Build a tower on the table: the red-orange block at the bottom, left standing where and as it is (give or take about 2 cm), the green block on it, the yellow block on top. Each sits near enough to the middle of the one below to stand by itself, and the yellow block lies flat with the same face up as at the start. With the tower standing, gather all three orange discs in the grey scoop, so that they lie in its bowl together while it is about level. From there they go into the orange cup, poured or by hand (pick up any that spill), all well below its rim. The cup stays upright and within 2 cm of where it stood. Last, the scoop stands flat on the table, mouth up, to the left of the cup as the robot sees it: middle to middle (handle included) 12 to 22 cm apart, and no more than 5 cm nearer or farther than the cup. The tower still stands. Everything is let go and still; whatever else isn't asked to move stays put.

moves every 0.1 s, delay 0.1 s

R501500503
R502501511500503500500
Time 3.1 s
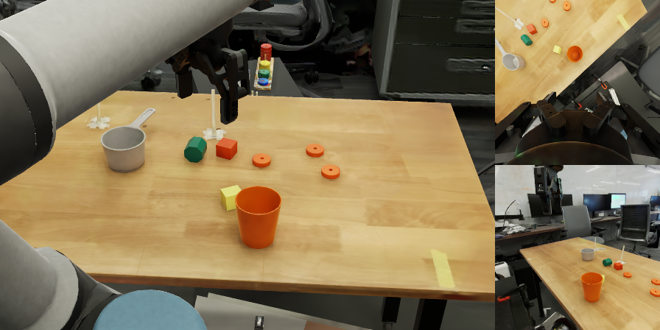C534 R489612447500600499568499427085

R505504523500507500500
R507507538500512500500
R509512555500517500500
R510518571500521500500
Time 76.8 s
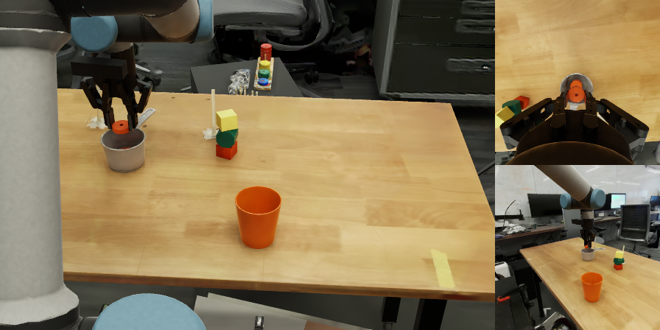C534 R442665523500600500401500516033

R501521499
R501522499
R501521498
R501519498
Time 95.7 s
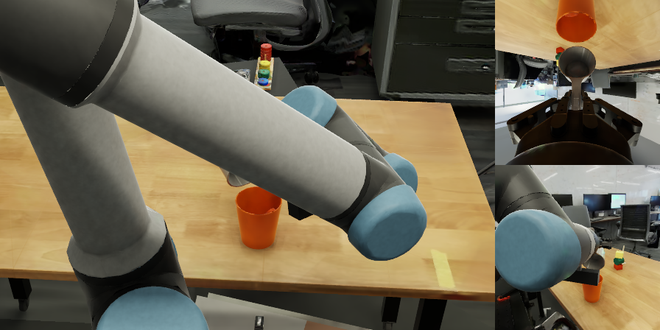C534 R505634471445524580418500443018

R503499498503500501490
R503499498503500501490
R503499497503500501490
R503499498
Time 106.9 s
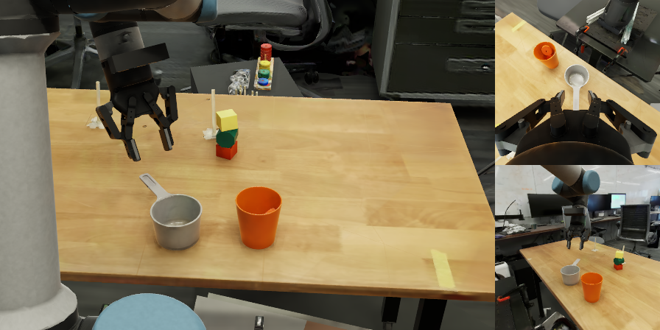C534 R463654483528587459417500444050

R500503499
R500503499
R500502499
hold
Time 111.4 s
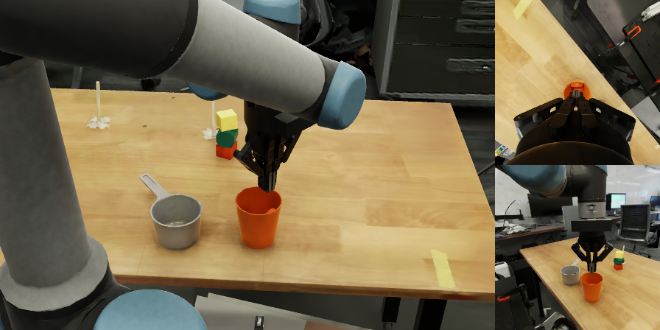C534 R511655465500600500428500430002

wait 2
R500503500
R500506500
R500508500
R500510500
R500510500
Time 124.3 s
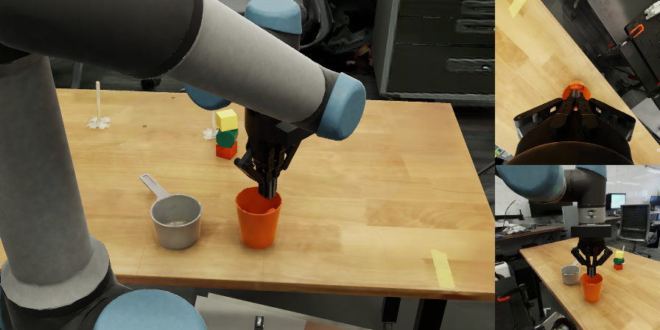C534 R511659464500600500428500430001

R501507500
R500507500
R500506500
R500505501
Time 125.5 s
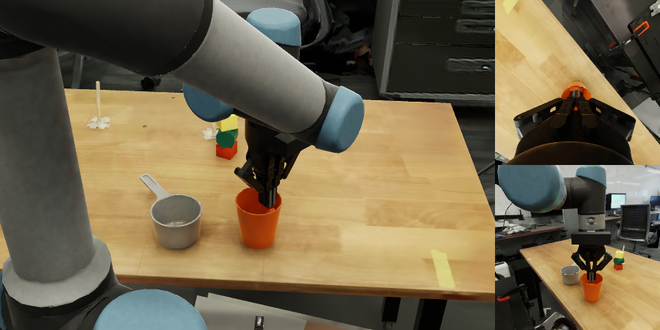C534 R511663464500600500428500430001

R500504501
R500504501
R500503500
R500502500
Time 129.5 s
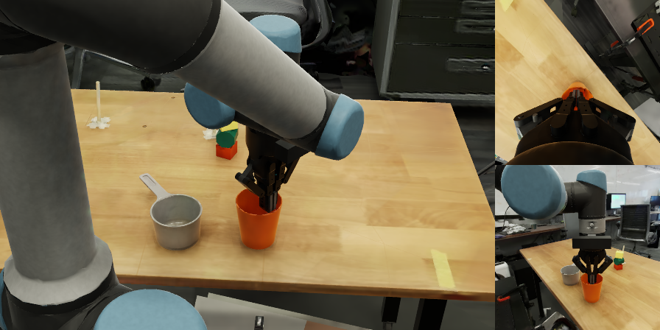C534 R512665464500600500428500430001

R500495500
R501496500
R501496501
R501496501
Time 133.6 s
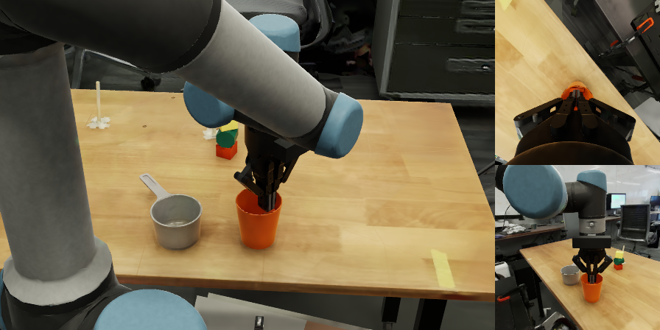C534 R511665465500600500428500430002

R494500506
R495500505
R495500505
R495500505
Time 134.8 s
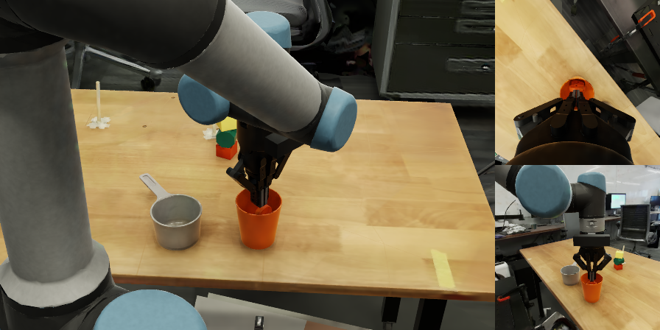C534 R508665468500600500428500430002

R497500504
R497500503
R497500503
R497500503
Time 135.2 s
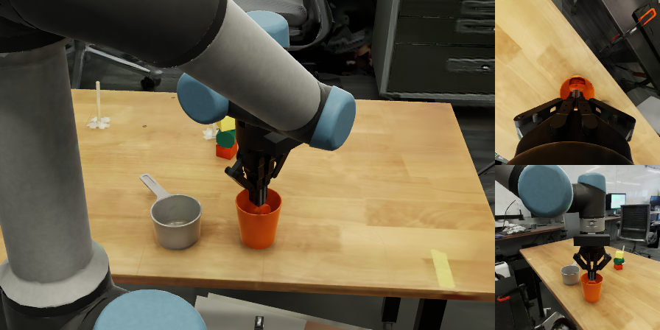C534 R507665468500600500428500430002

R497500504
R497500504
R498500503
R499500502
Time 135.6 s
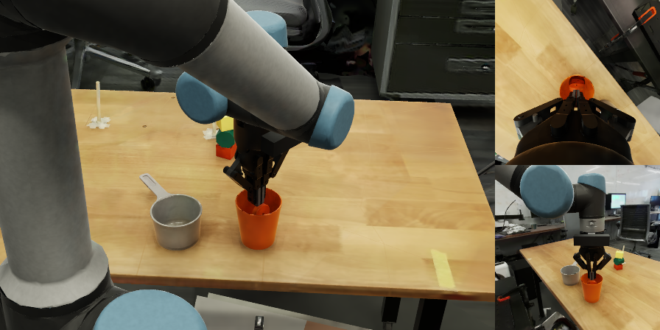C534 R507666469500600500428500430002

R499500502
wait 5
R499499502
R498499503
R498499503
R497499504
R497499504
R497499504
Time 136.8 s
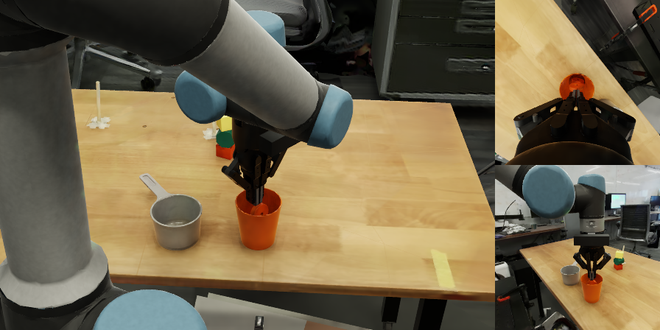C534 R506666469500600500428500430002

R497499504
R498499504
R498500504
R497500504
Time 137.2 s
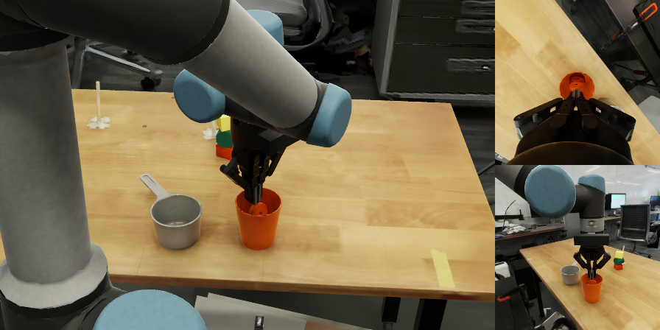C534 R506666470500600500428500430002

R497500504
R497500504
R497500503
R498499503
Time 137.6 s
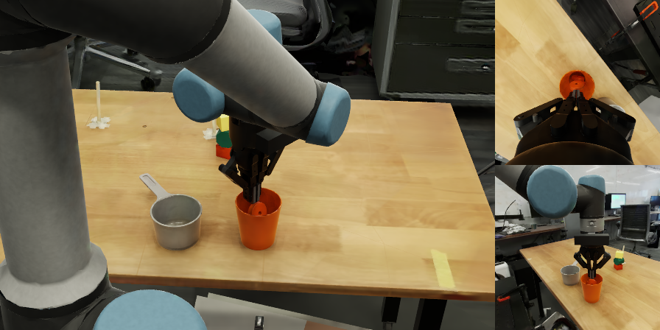C534 R505666471500600500428500430002

R499499502
hold
hold
hold
hold
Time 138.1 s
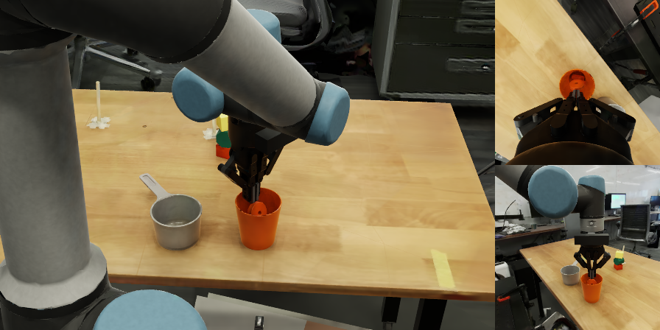C534 R505666471500600500428500430002

hold
hold
hold
hold
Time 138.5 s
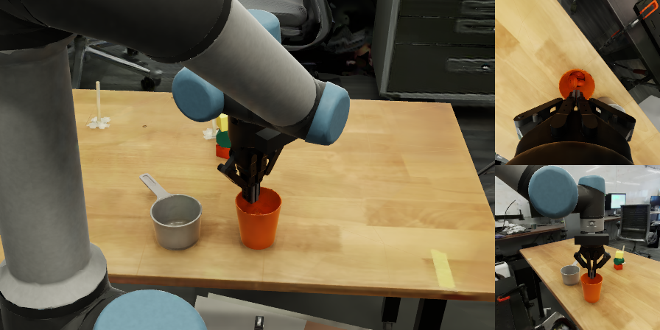C534 R505666471500600500428500430002

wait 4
R500496500
R500492500
R500482500
R500473500
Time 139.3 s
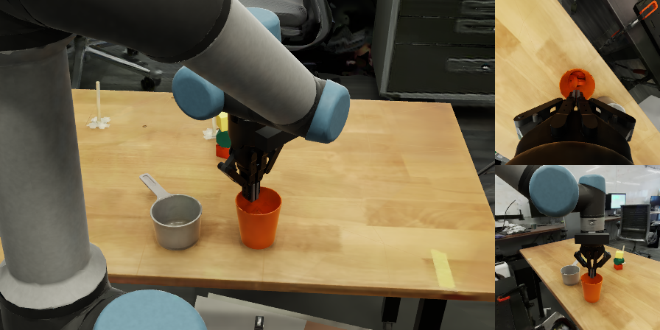C534 R505665471500600500428500430002

R500456500500500500540
R500441500500500500540
R500439500500500500540
R500440500500500500540
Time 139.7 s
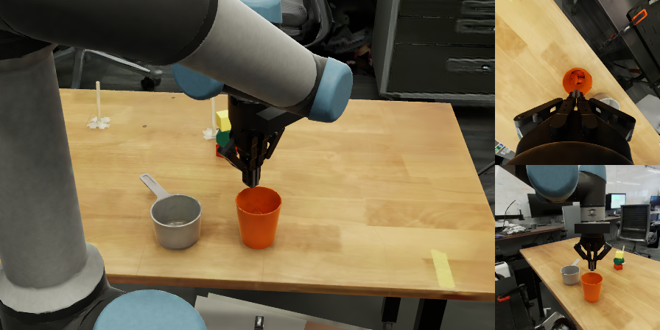C534 R505656471500600500428499430006

R500456499501500500539
R499471499501500500524
R499483499501500500510
R500491500500500500508
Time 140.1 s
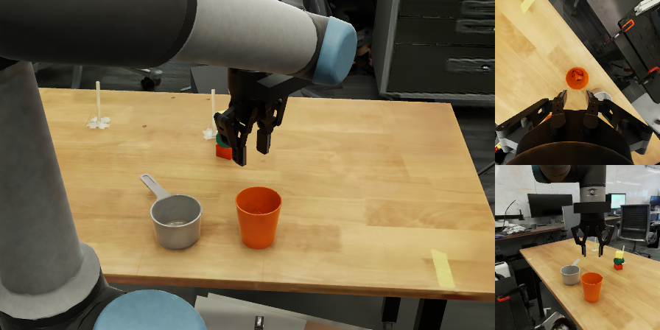C534 R505645471499600500428499430044

R500495500
R501497500
hold
hold
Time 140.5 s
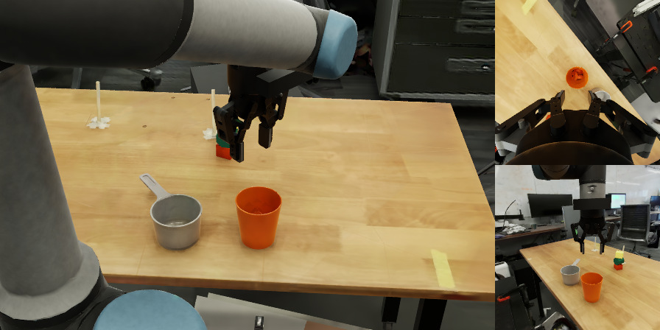C534 R504643471499600500428499430050

hold
hold
hold
hold
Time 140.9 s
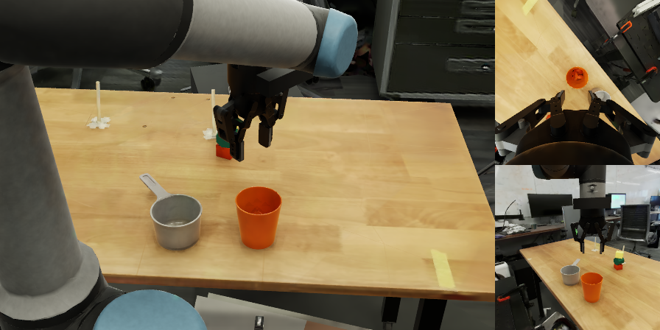C534 R504643471499600500428499430050

hold
hold
hold
hold
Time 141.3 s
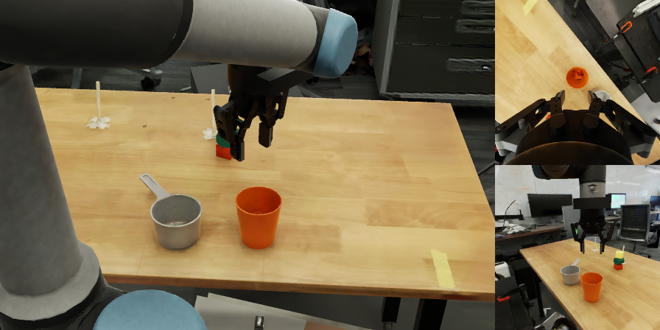C534 R505643471500600500428499430050

hold
hold
hold
hold
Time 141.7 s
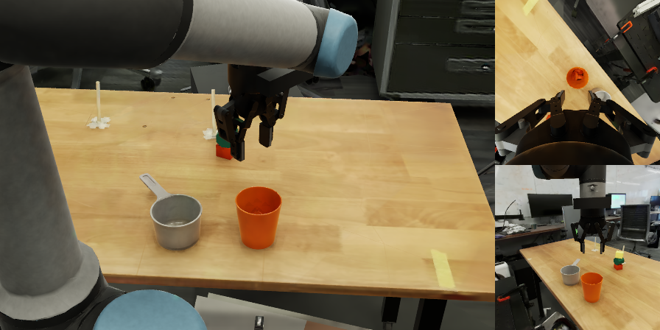C534 R505643471500600500428500430050

done
